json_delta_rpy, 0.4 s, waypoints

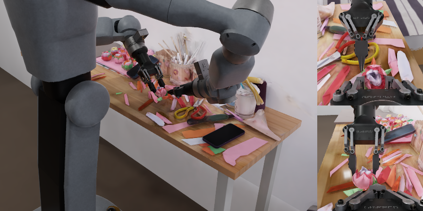R 360 -101 62, 11 89 -45, 99 -12 0, 0. L 339 -77 58, -10 -75 -66, -99 13 0, 35. Camera -479 -906 662, 61 62 -49, 72 -70 0

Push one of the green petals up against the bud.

{"right": {"position": {"x": 1.3, "y": 0.9, "z": 3.6}, "rotation": {"roll": 0.0, "pitch": -0.2, "yaw": 0.0}}, "left": {"position": {"x": 0.5, "y": 0.0, "z": 0.2}, "rotation": {"roll": 0.0, "pitch": -0.1, "yaw": 0.0}, "grip": 0.31}}
